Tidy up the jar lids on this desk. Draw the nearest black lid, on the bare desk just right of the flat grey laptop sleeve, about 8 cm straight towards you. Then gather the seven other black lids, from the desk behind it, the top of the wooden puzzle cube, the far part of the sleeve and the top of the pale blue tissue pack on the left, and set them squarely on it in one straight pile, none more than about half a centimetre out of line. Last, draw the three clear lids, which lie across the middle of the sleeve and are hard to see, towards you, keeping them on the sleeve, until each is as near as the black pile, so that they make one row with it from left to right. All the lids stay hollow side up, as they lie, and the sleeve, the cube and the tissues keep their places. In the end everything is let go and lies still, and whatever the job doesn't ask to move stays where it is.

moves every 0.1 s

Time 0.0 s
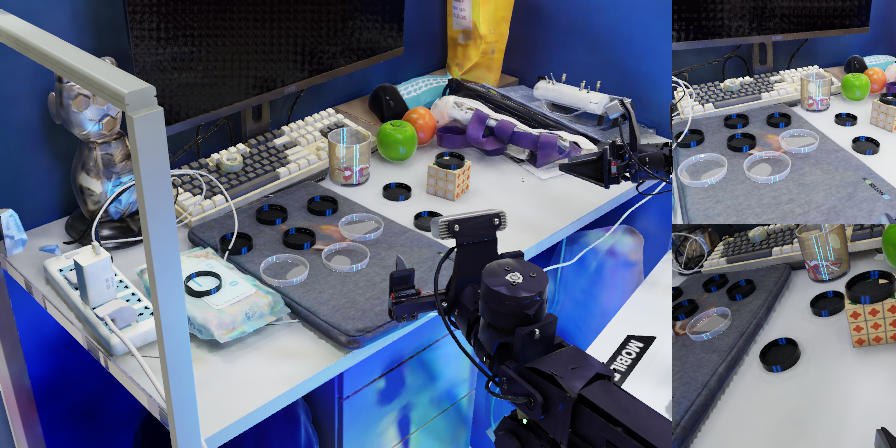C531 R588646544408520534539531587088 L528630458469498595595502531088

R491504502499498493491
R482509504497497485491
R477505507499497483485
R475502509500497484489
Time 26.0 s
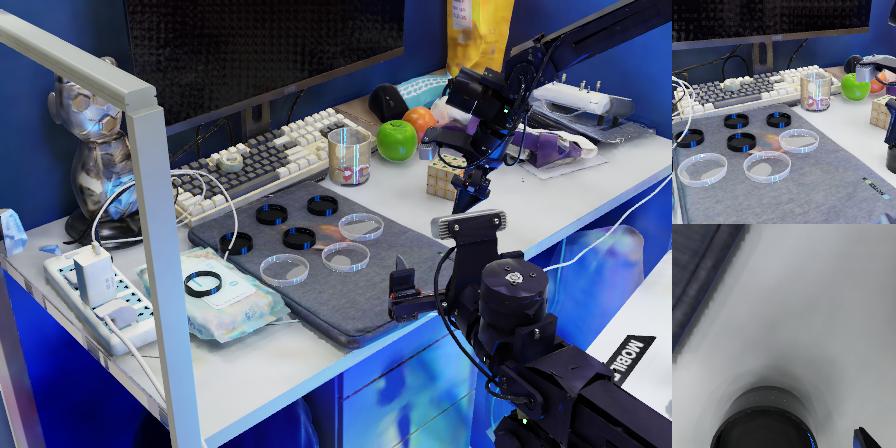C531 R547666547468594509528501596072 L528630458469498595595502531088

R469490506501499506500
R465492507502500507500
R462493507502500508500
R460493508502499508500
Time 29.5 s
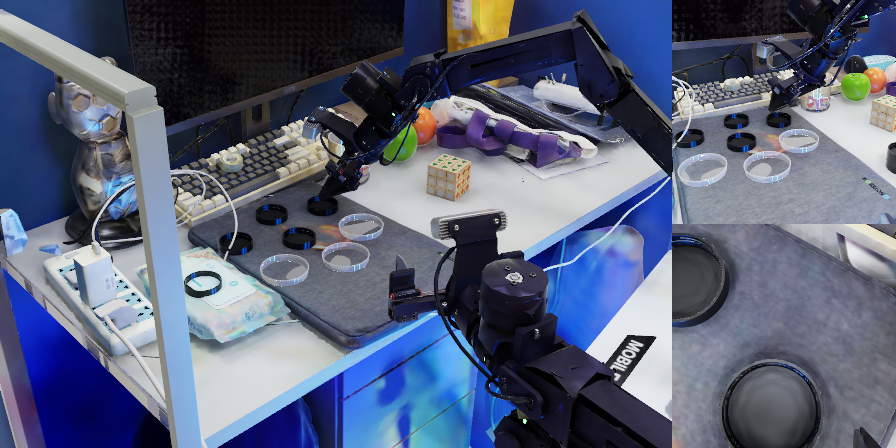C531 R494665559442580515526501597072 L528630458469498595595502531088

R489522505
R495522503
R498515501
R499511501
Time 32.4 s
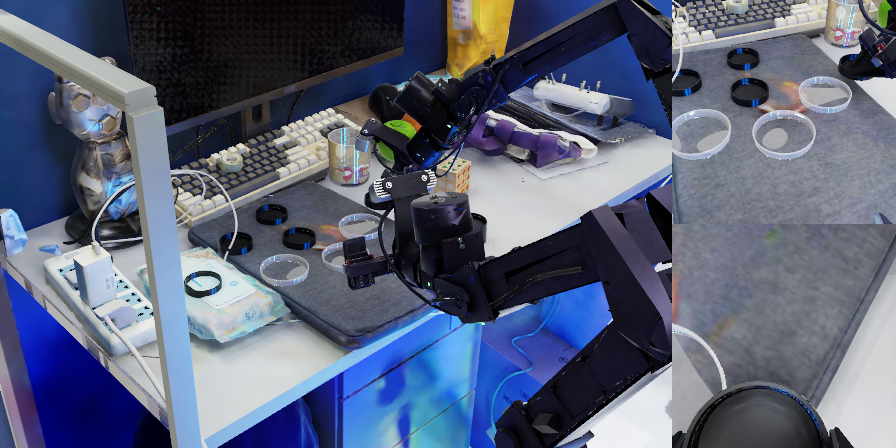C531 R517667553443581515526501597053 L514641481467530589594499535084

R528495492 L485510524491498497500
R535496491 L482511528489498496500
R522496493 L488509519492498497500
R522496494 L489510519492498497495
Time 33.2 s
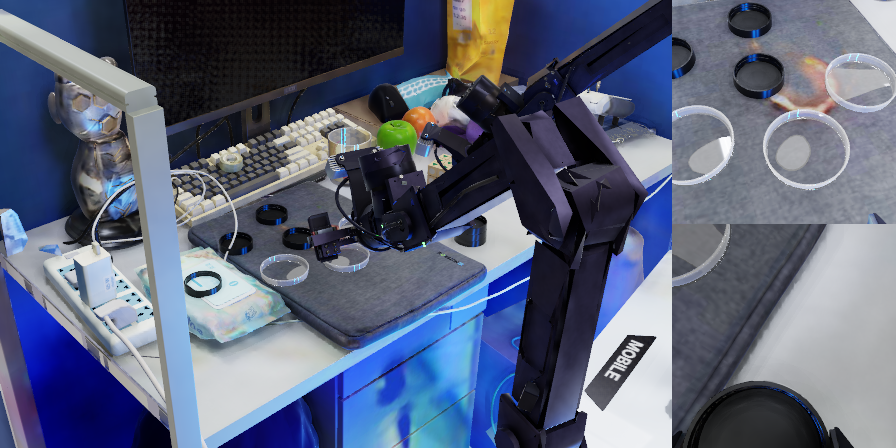C531 R540666547442580516527500596053 L503649499467553578592499539079

R529498492500502501490 L486512523490498496500
R536499490 L484513527489498495500
R524498493 L489510517491498496500
R523499493 L490511516491498497495
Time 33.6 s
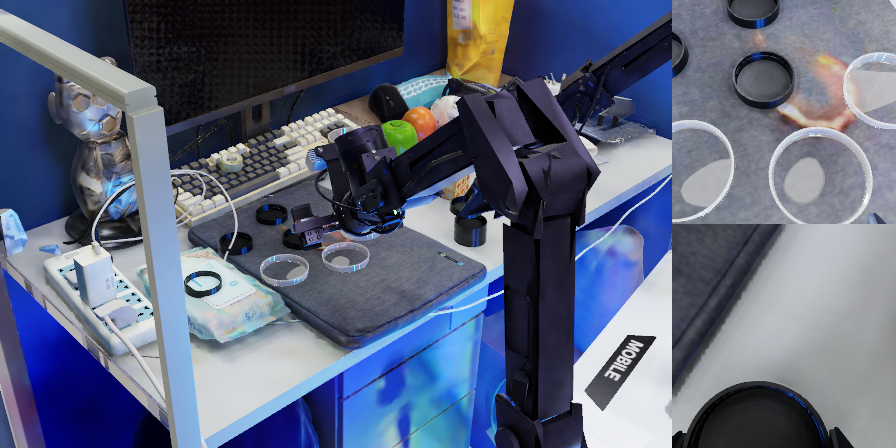C531 R552666544442580517528500596053 L498653508469563571591499540078

R530500491 L487512522489498496495
R533500490 L485513524489497496500
R524500492 L489511515491498496500
R512501496 L492509512492498497500
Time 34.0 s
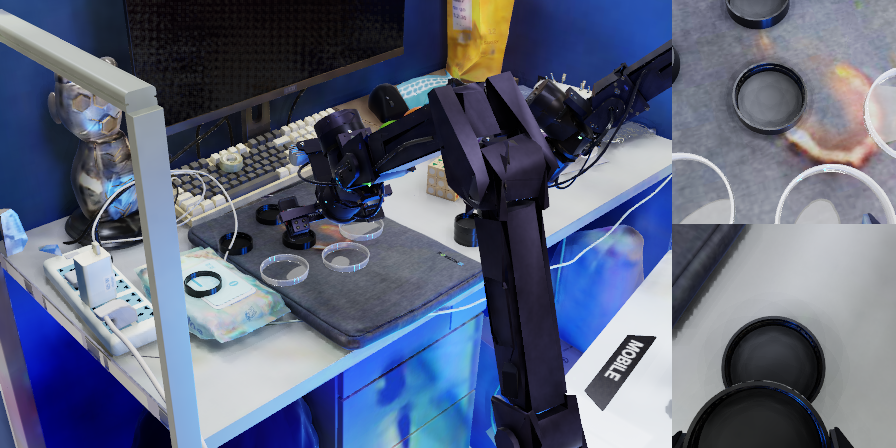C531 R562665542441579517528500596053 L492657517471572563591500542075

R505501499 L492507513493498497500
R502501499 L492507511493498497500
R502501499 L494506508494499498500
R501501499 L496504506495499498500
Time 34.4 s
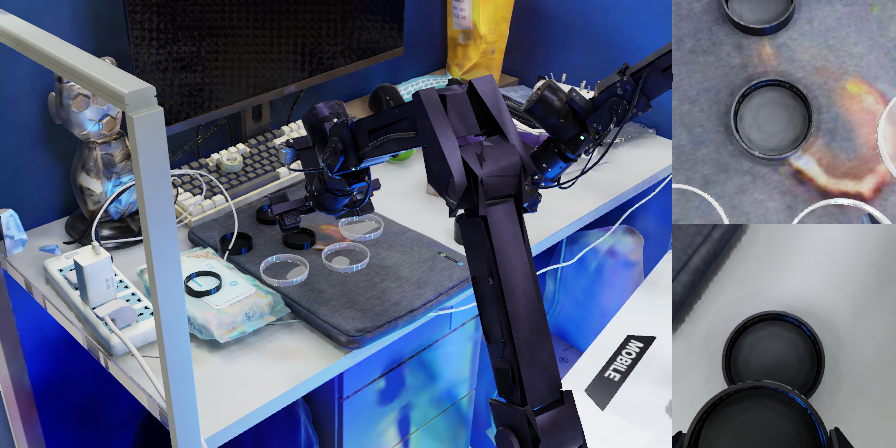C531 R562665541441579517528500596053 L489660522472577558590500543075

R501501499 L496503505496499499500
L496503504496499499500
L497503503496499499500
L497503503496499499500
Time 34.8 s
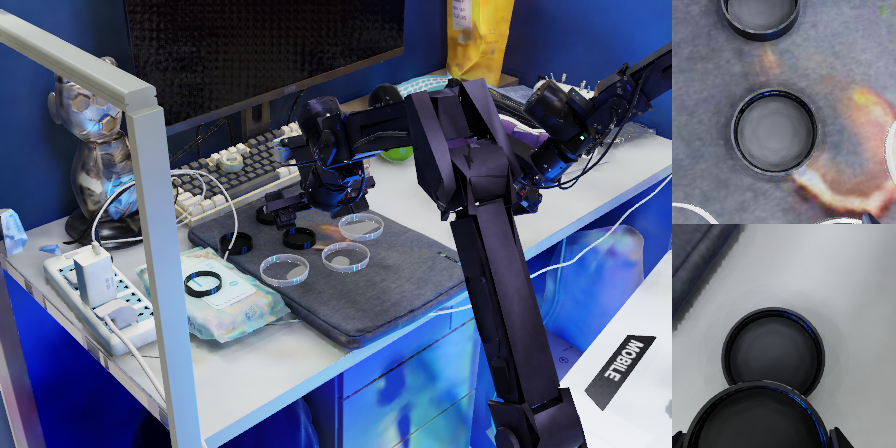C531 R562665541442580517528500596053 L488661525473579555590500544075

L497502504497499499500
L498501502
hold
L500499498
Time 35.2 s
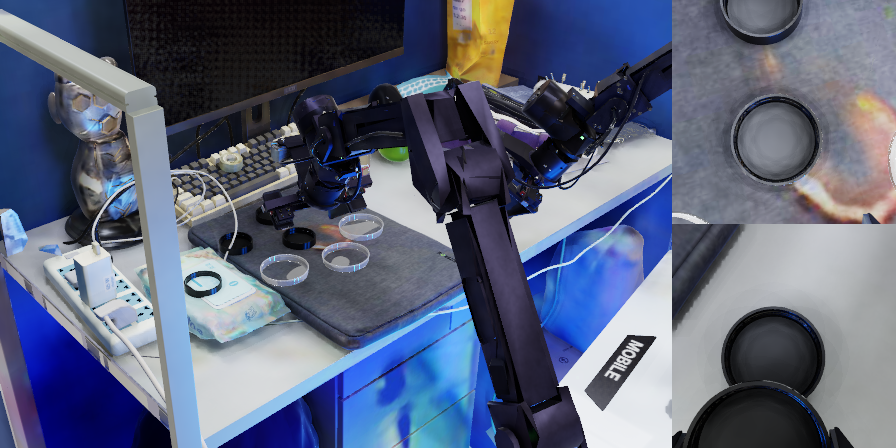C531 R562665541442580517528500596053 L487662526474581553590500544075

hold
hold
hold
hold
hold
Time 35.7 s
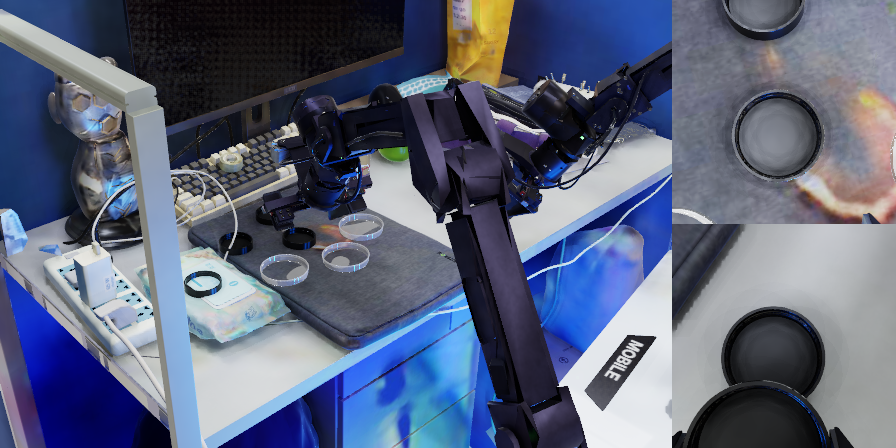C531 R562665541442580517528500596053 L487662525474581552590500544075

hold
L498503507
L495507515
R492501504 L494514519
R484502508500501500490 L494518518
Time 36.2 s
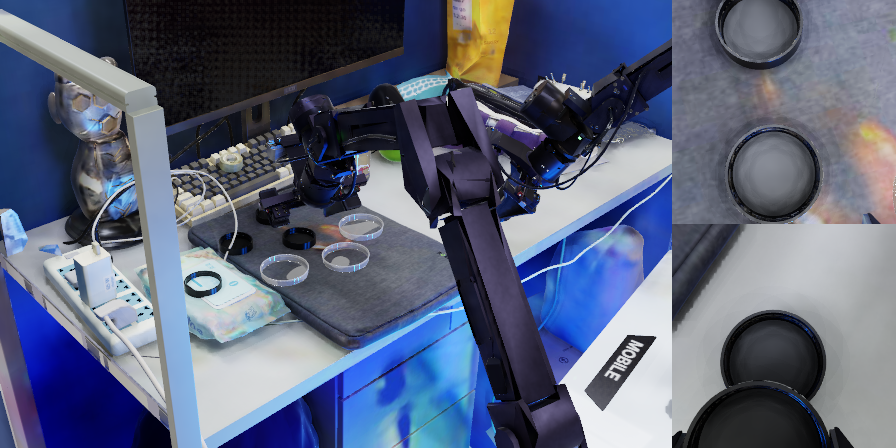C531 R561666542443580517529500596053 L485664531473580553590500545075

R479503510 L494518516
R478502510 L495518513
R483505508500501501490 L498518507
R487507506 L500518503
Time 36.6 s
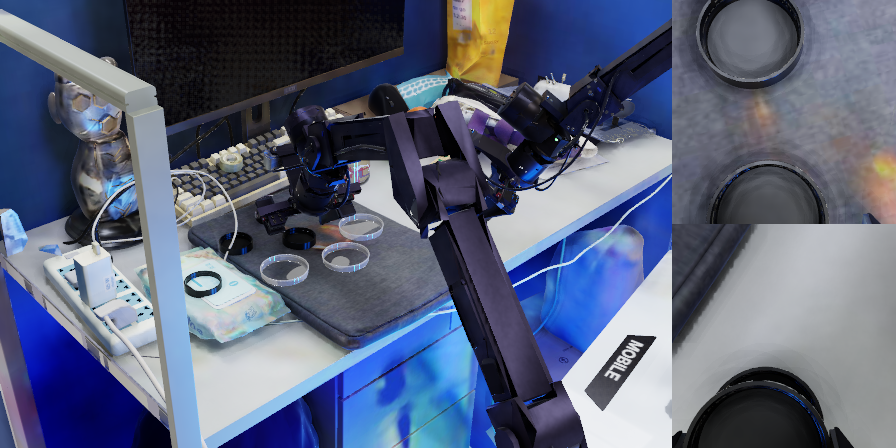C531 R554669545443580517530500596053 L483670535474581552590500545075

R493506504 L500513502
R496504502 L500512501
R497502501 L500509500
R499503500 L500508500
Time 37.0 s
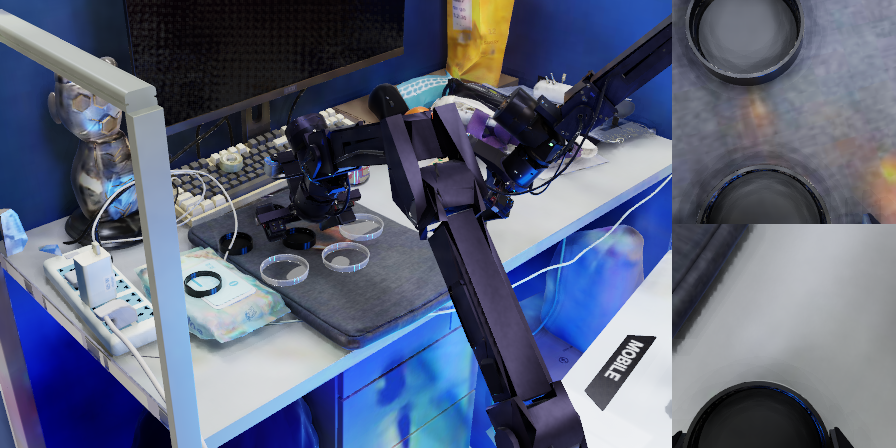C531 R553670545443580518530500595053 L483673535473581553590500545075

R499502500 L500506500499500500482
R500502500 L500505500499500500482
R499501501500500501520 L500504500499500500481
R499501500500500501520 L500503500500500500490
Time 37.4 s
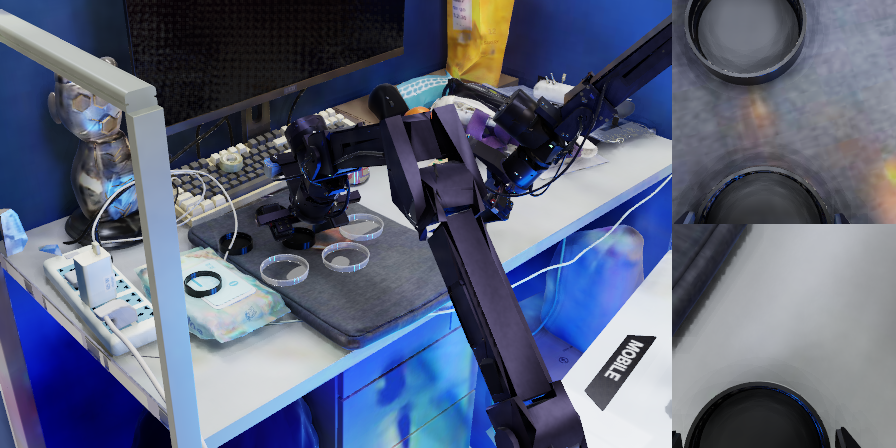C531 R553671545443580518530500595064 L483674535473581552589501545053

R499500500500500501514 L501503499500500500495
L501503499
L501502499
L501501499499500500506
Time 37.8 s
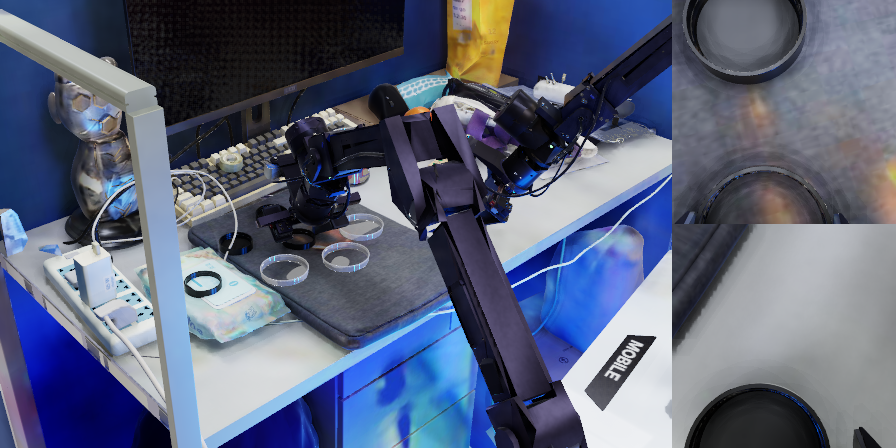C531 R553671545442580518530500595072 L483674535473581552589501545052

hold
R501489500 L503490499500501499490
R502478501 L505480500
R513473503501498504500 L519478501500504500490
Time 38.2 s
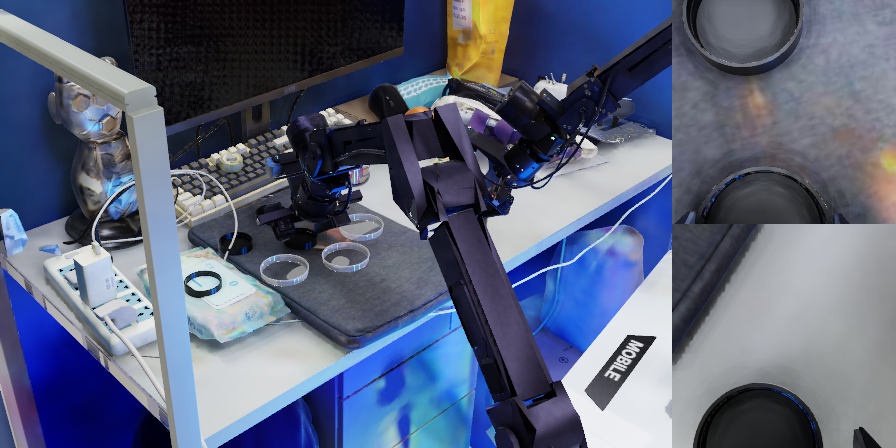C531 R554666546441579518530501595072 L485672534474582551590501544052

R525476505502496508500 L531478503502506500490
R530481504502494508500 L537483503501508500490
R529484504502493510500 L537489503501508500490
R530486505502492511500 L536491502502508500490
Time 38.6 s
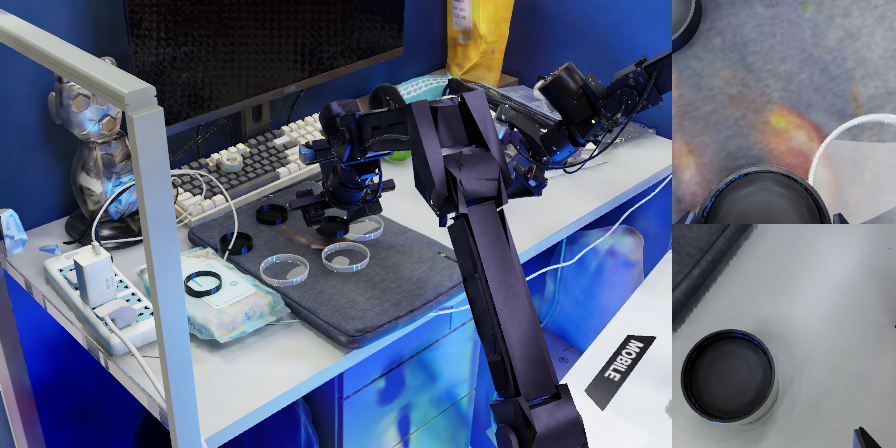C531 R565659549431571516526503597072 L499668535479582553593501536052

R532488505503492512500 L538492503502508501490
R518491501503494508500 L523491504503506501490
R518491501503493508500 L522491504503506501490
R526490504503493510500 L527492503502506501490
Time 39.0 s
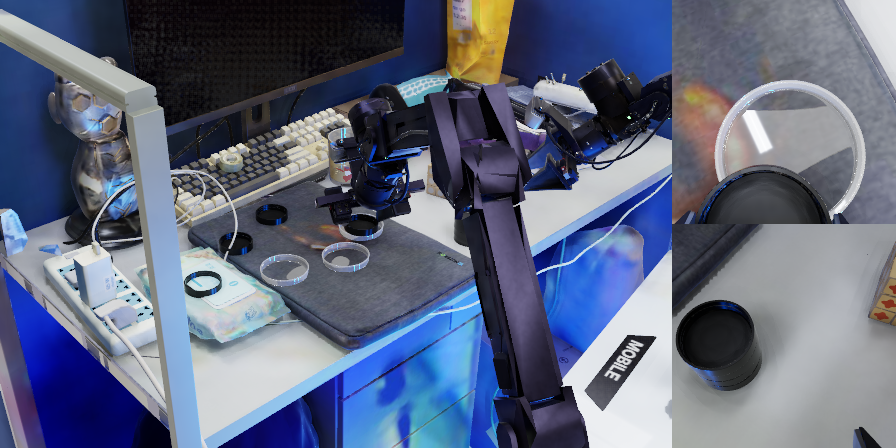C531 R575656551422562514520503598072 L510667535483582555596500529052

R532490504503492512500 L537492504502508501490
R519494498501492507500 L526492505502506501490
R519494497501492507500 L523492504502506500490
R527492501502492509500 L526492502502506500490
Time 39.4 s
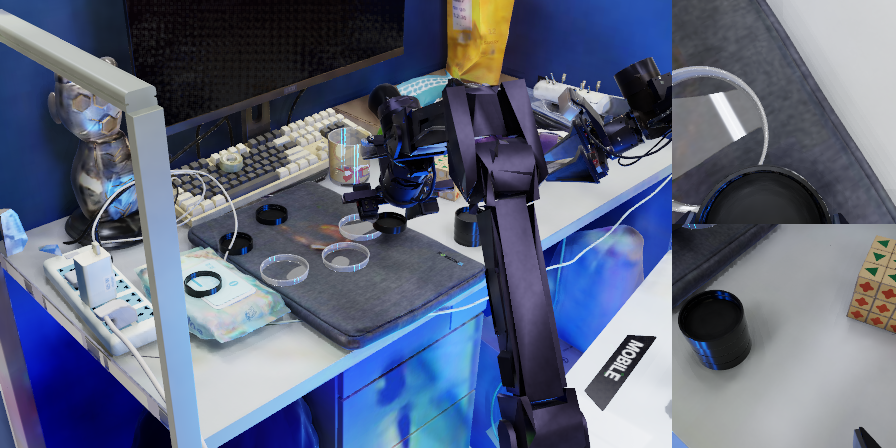C531 R585653554415552510514503599072 L521667536488582556598500521052

R533491501502491512500 L537492503502508501490
R519494496501491508500 L526493504502506501490
R518493495502491509500 L523493503502506500490
R526489500503492511500 L526493502502506500490
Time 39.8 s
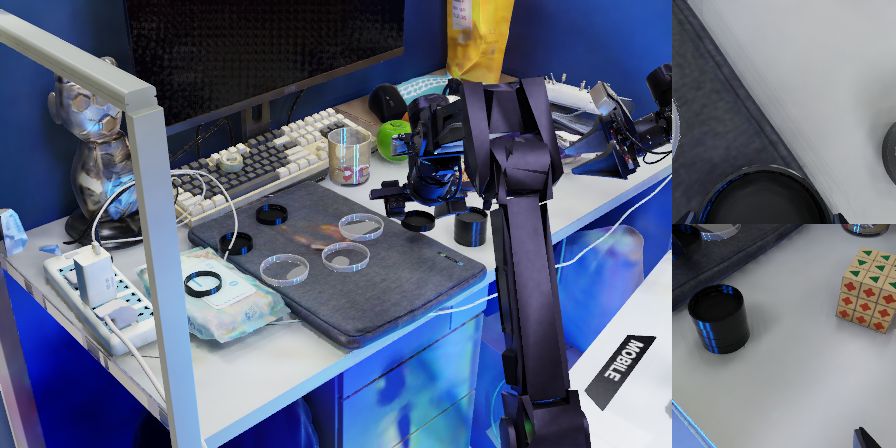C531 R595650556409542506508503600072 L533666536492582556599500513052

R530488500503491512500 L534492503502507501490
R518490495502492510500 L527493503502506501490
R506492492503495507500 L519493503502504500490
R499493494503497504500 L514493502502503500490
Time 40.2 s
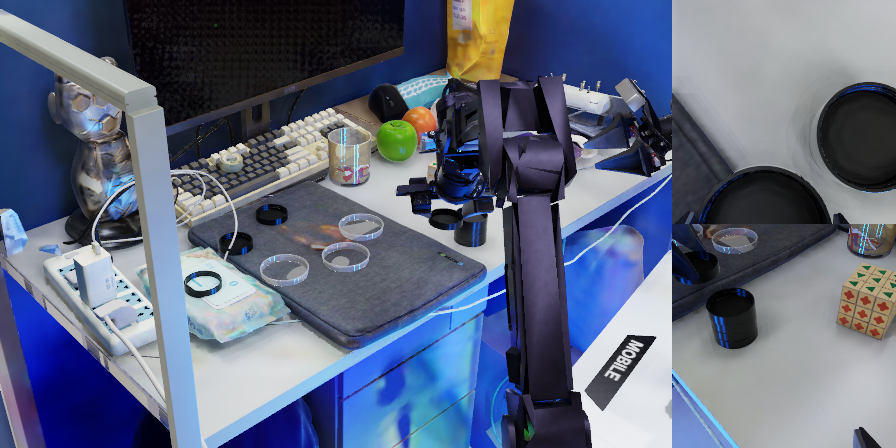C531 R602649556406534500501501600072 L543665537497582557600500505052

R498494498501499503500 L516493503502504500490
R498495498 L516494503502504500490
R498495498499500503500 L511494502502503500490
R498495498498500503500 L508494502
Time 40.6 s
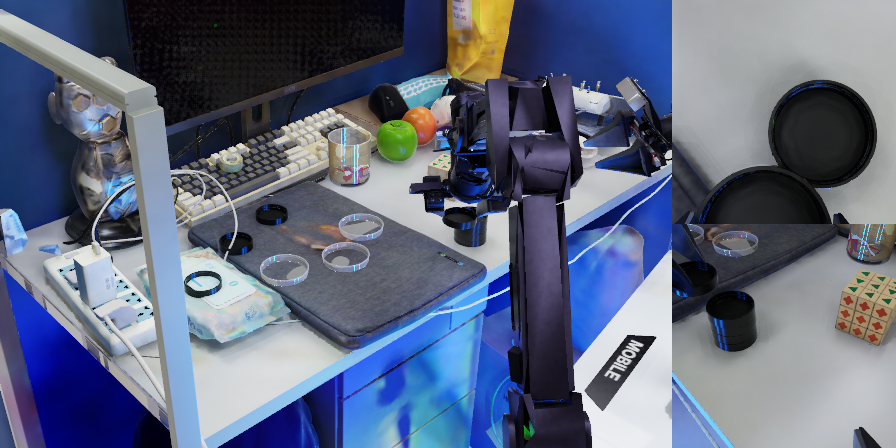C531 R602648556406533500500500600072 L548665537499582557600500502052

R499497499 L508494502
R500498499 L508494503502502500490
L508494503
L507494503502502500490
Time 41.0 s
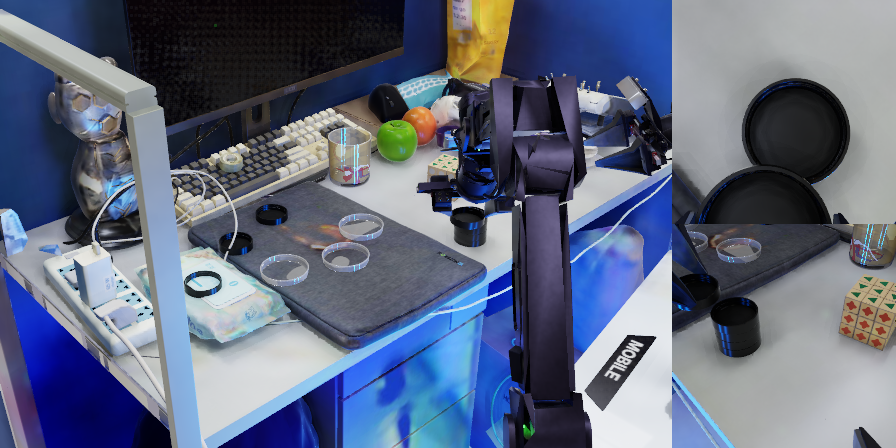C531 R601647556405532500500501600072 L552665537500582557600500499052

L505494503
L502494503
L500494503
L500494503
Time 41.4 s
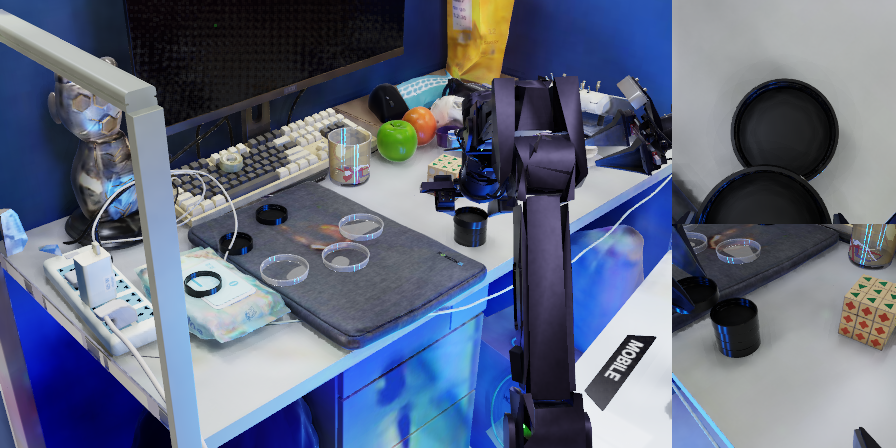C531 R601647556405532500500501600072 L552665537501582557600500499052

L500495503
L499496502
L499498501
hold
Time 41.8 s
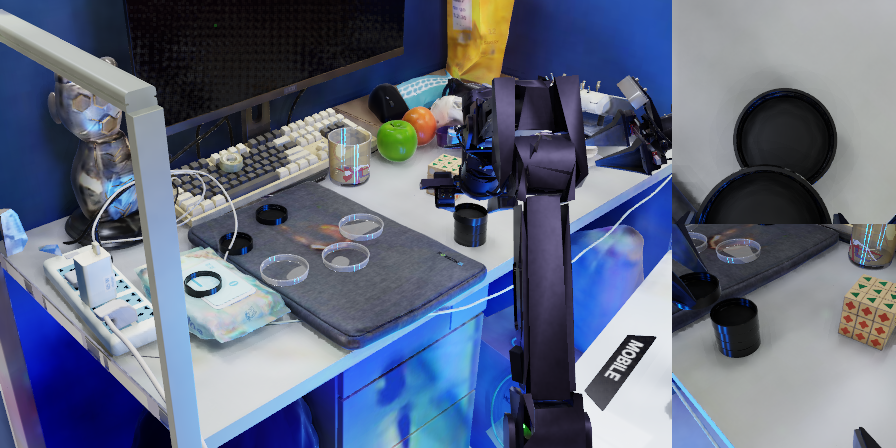C531 R601647556405532500500502600072 L552663537501581559600500499052

hold
hold
L502500508
L505500517500501500490
L508504520
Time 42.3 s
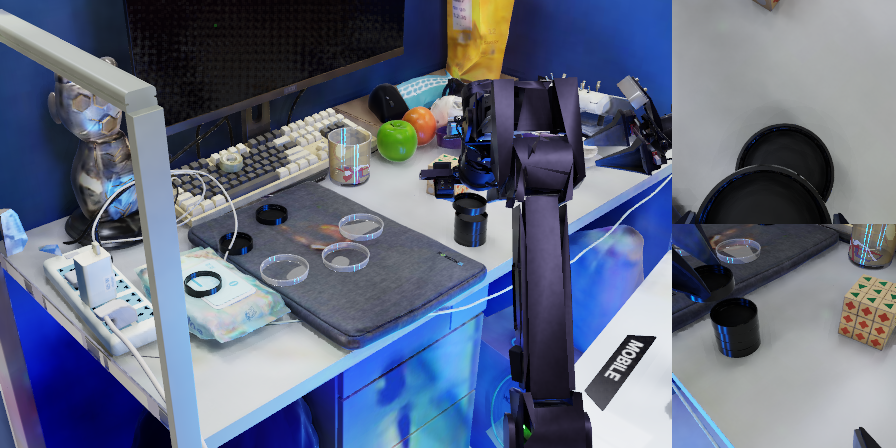C531 R601647556405532500500502600072 L553661543501579561600500498052

L509510517497502500490
L507513512497501500490
L504514508
L503514503
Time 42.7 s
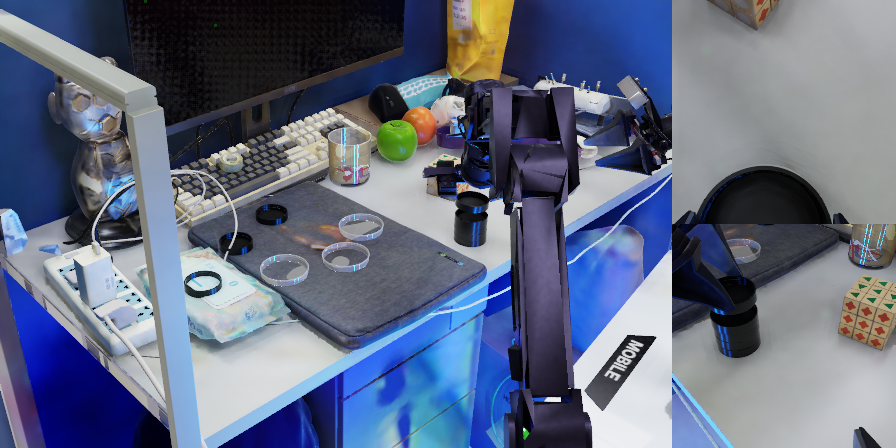C531 R601647556405532500500502600072 L555664548501580560600500497052

L502513500
L502510499
L502509499
L501509499
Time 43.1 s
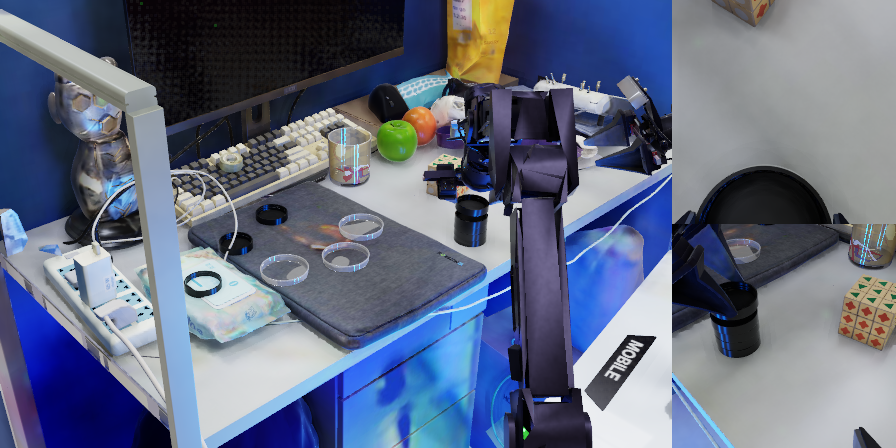C531 R601647556405532500500502600072 L555665548501580560600500497052

L501508499
L501507499499500500520
L501507498499500500520
L501507498498500500514
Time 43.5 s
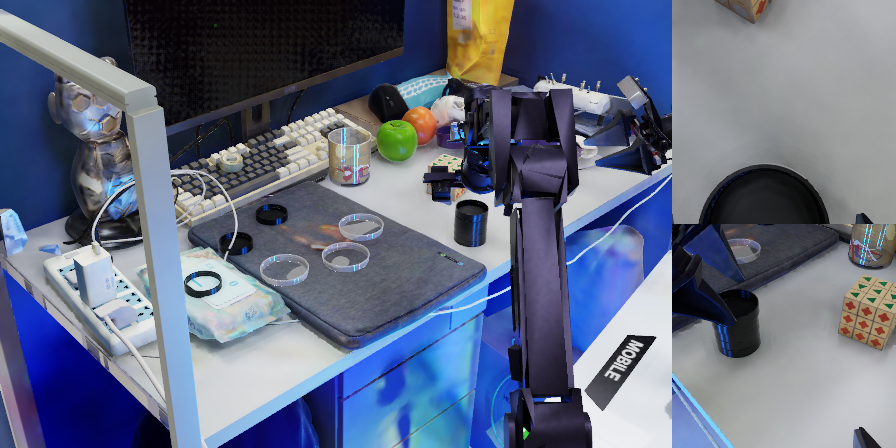C531 R601647556405532500500502600072 L555666548501580559600500497070

L501505499
L501502499
hold
hold
L499488500
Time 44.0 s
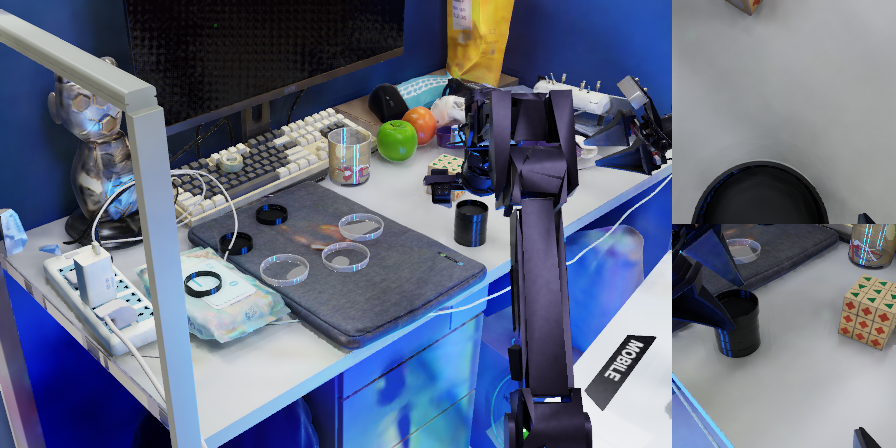C531 R601647556405532500500502600072 L555667547502581558600500497071

L498476500
L484476496501497500500
L470482491501494500500
L461486489501492501500
